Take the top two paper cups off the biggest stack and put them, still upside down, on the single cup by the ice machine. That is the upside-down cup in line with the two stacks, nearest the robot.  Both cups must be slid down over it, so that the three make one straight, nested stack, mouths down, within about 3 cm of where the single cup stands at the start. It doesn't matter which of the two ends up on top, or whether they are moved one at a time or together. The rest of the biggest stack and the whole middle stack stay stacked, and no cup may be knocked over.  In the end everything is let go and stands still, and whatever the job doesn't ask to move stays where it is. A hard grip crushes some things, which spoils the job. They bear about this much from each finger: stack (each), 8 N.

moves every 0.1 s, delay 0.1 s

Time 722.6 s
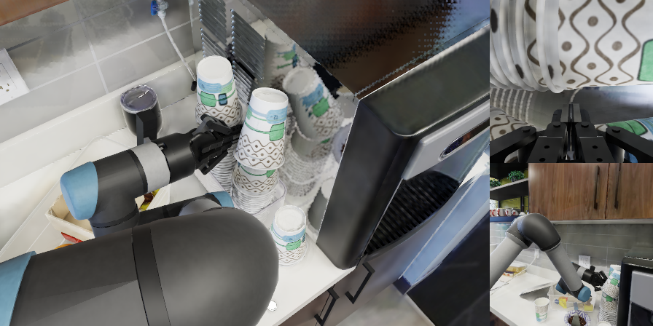C556 R500662377581521554515402516001

R498496496
R498496496
R498496496
R497496496
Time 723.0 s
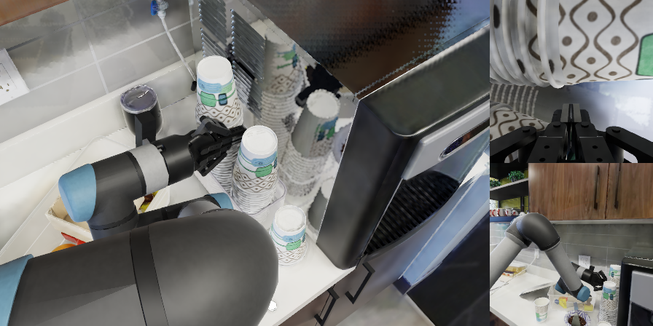C556 R500662376581521554515402516001

R497496496
R497497496
R497497496
R498497496
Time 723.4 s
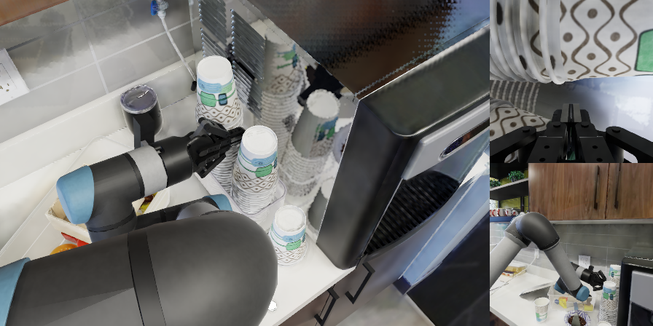C556 R500662375581521554515402516001

R498496496
R498496497
R498496498
R499496498
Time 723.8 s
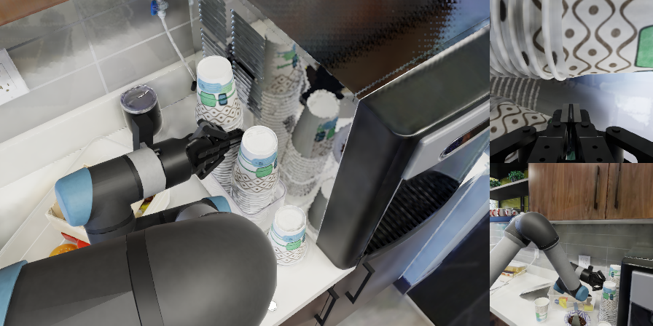C556 R499662374581521554515402516001

R499497499
R499497499
R499497500
R499498500
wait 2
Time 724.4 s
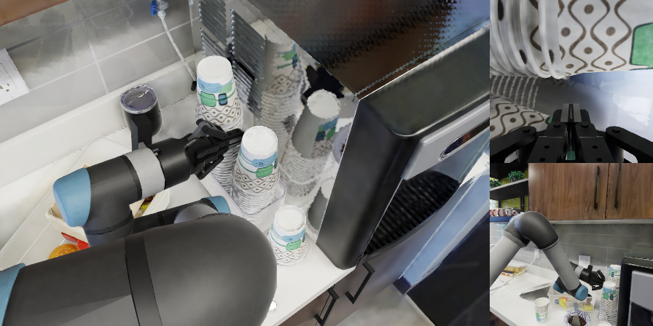C556 R499661374581521554515402516001

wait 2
R496498498
R491496495
R486494492
R482493490
R481493489
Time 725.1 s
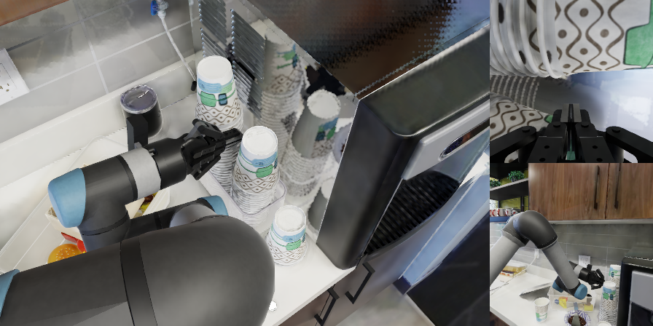C556 R497660373581521554515402516001

R480493489
R480493489
R480493489
R483489491503497507540
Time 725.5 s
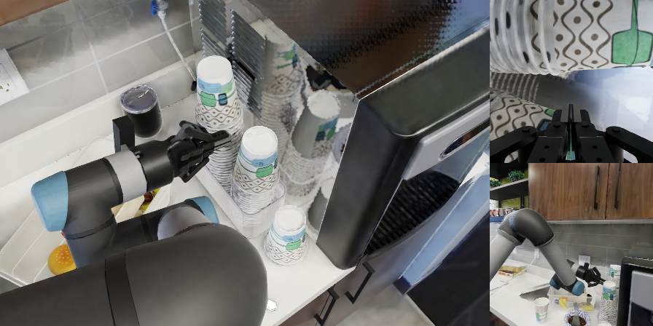C556 R492658371581521554515402516001

R487486493506495514540
R490484495508493521540
R493482496510492525540
R494482497511491528540
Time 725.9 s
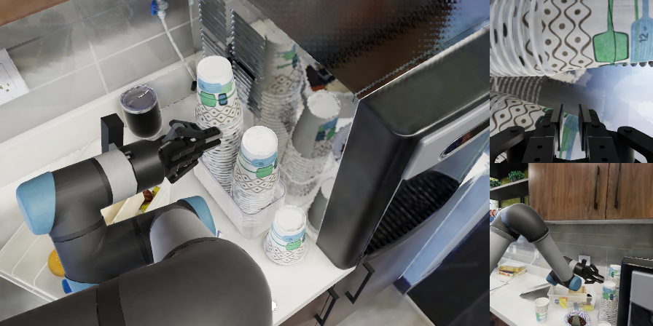C556 R488655369577526558523404512021

R495481498512490529540
R495481498512490530534
R495480499512490530533
R496480499512490530522
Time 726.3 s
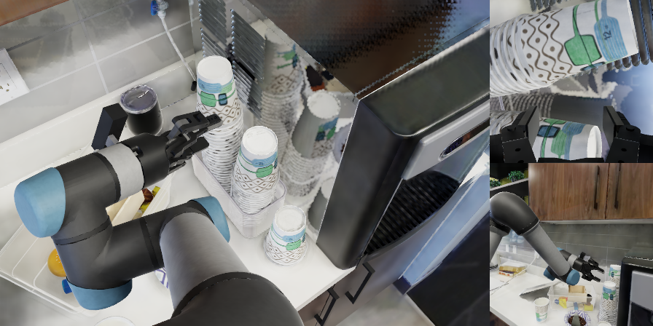C556 R487650368564537567545411506059

R496479500512490530508
R497479501512490530500
R498479503512490530500
R499479505513490530500
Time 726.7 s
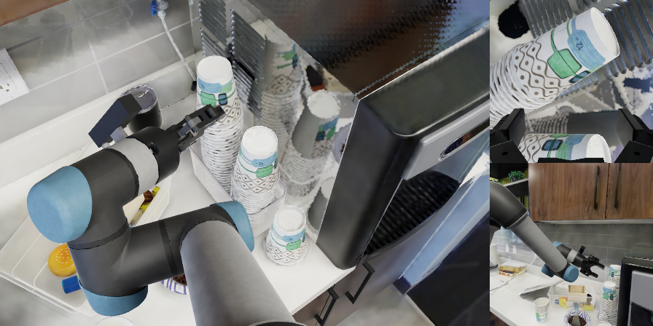C556 R486645369548544576565424502074

R500480506513490530500
R501481509513490530500
R503482511512490530500
R504484512511491528500
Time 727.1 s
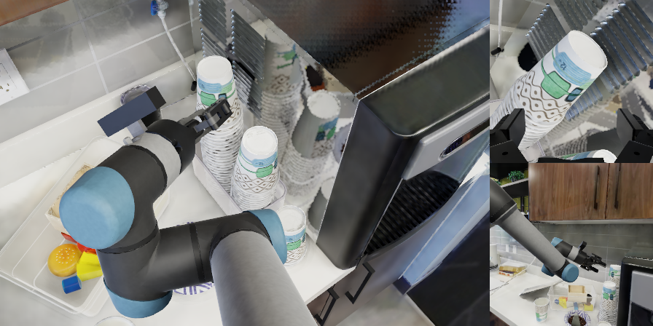C556 R486640370530545584582443501074

R505487512510492526500
R505490511509493523500
R504493508507495517500
R504495508506495515500
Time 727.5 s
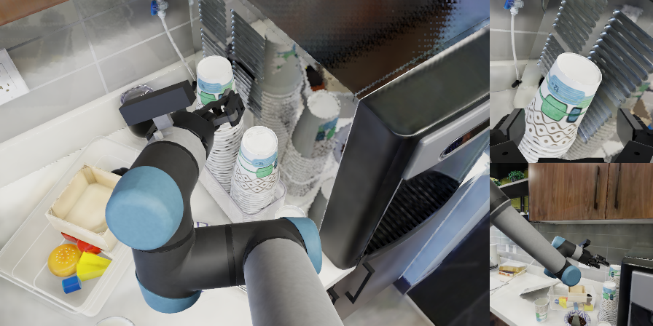C556 R486637373515542590592462502074

R504497508506496513500
R504498508506496513500
R505498508505496512500
R504500507504496511500
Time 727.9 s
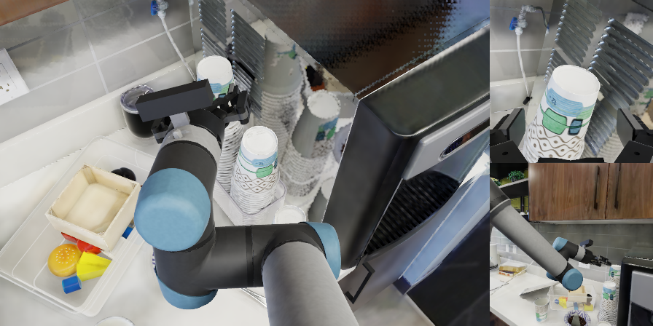C556 R487635375507538592596473504074

R504501507504496510500
R504503506503497509500
R504503506503497509500
R504504506503497508500
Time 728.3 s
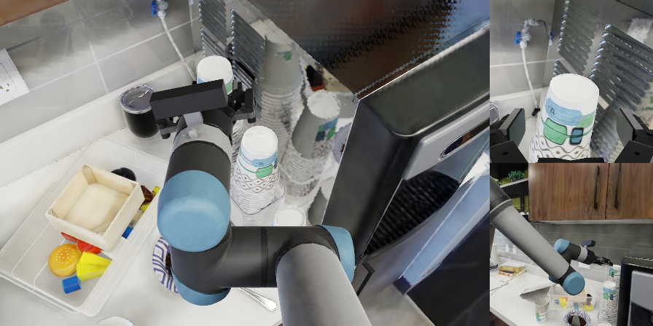C556 R488634376501535594598481506074

R504504505502497508500
R503504505502498507500
R503504505502498507500
R503504505502498506500
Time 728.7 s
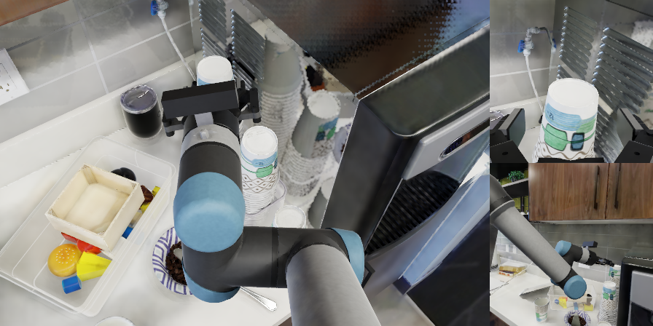C556 R489634378496532595599487508074

R503504504502498505500
R503505504502498505500
R503505504501498505500
R503505504501498506500
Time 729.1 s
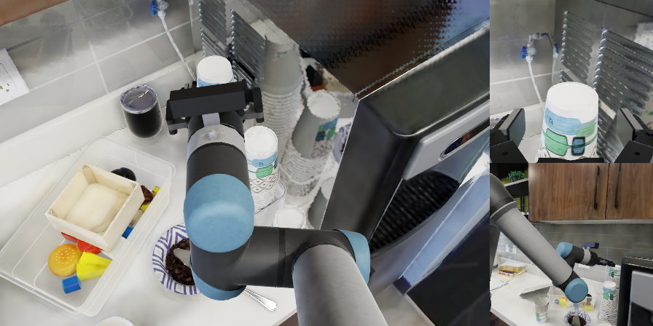C556 R489634379493529595599492510074

R503504504501498506500
R503504504501498506500
R503504504502499506500
R502504504502499505500
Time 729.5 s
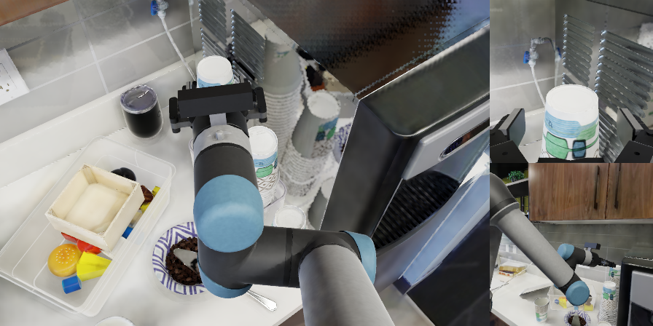C556 R490634379490528596599496511074

R502504503501499504500
R502504502
R501504502
R501504501
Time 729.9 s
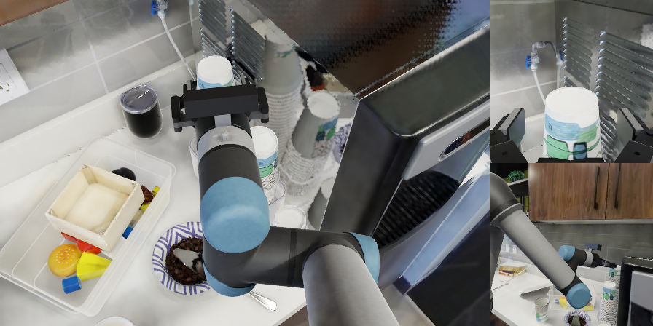C556 R490634380489526596599500512074

R501504501
R501503501
R501502500
hold
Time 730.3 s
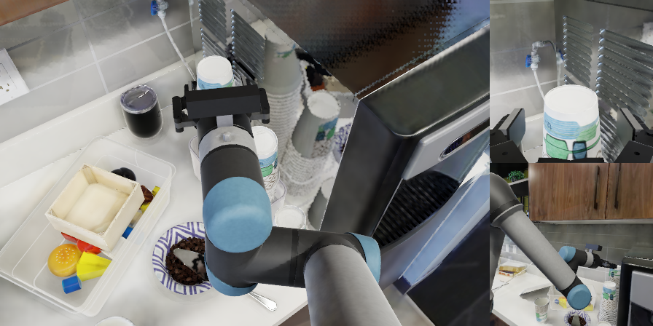C556 R490634380488526596599500512074

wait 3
R499501505
R498503511
R497504517
R497505521
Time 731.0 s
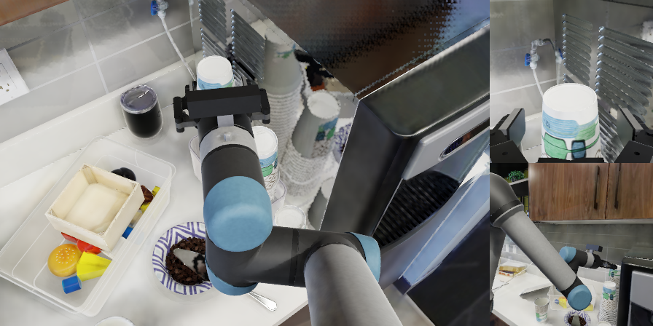C556 R490635381488526596599500512074

R496505523
R496505522
R496505521
R496505520
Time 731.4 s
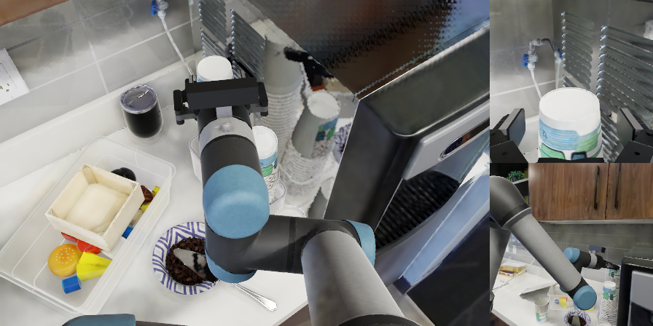C556 R490637386488526596599500512074

R497504517
R497504515
R497503514
R497503513
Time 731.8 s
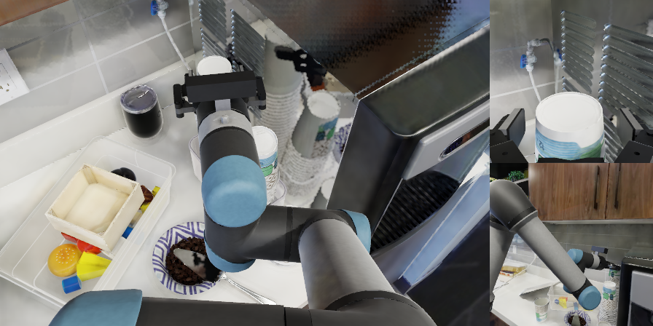C556 R489638390488526596599500512074

R497502513
R498502512
R498502511
R498502510
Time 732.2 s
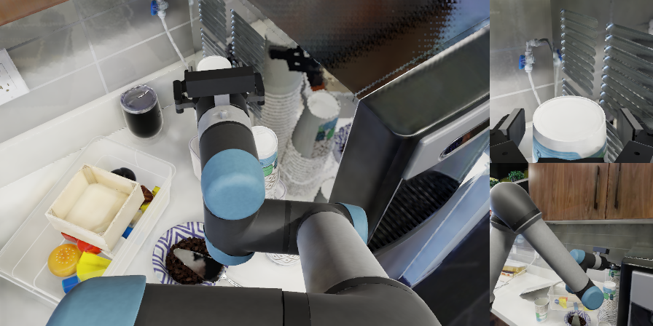C556 R489639393488526596599500512074

R498501509
R498501508
R498501507
R498501507
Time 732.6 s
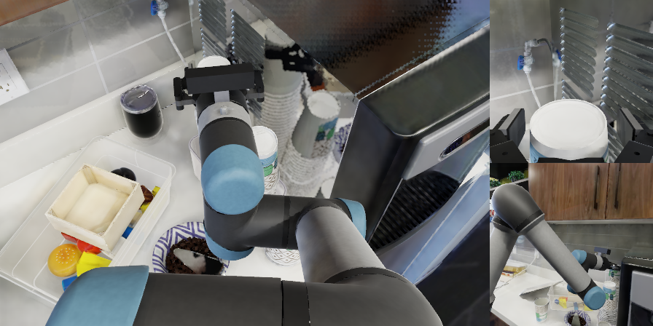C556 R489639395488526596599500512074

R498501506
R498501506
R498500505
R498500505
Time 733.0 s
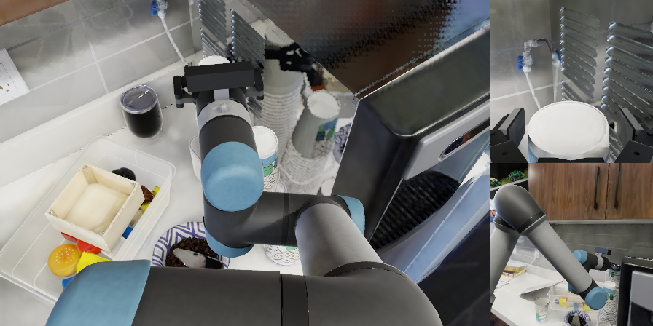C556 R489640396488526596599500512074

R498500505
R498500505
R498501505
R498501505
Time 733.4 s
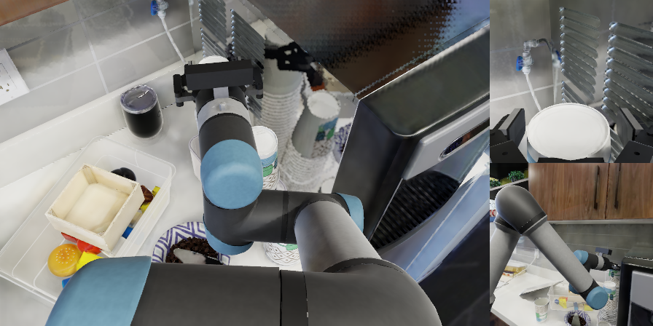C556 R488640397488526596599500512074

R498501505
R498500505
R498500505
R499500504
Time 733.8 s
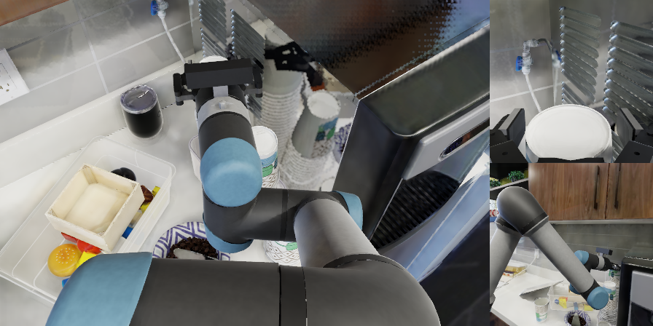C556 R488640398488526596599500512074

R499500503
R499500502
hold
hold
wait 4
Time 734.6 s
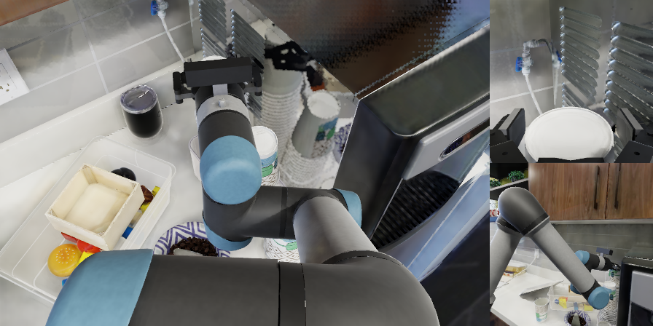C556 R488640399488526596599500512074

R499500500500500500480
R499500499500500500480
R499500499500500500480
hold
